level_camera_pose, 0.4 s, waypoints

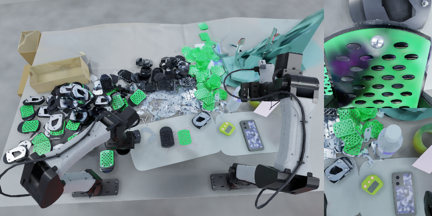R 344 615 395, -3 87 49, 100 1 4, 98. L -177 819 253, -2 100 -1, 100 2 4, 65. Camera 924, -1 88 47, 100 1 0
R586654349497587549600501504098 L456705313498600499600502504065

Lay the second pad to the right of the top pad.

L461716303500600499599500513052
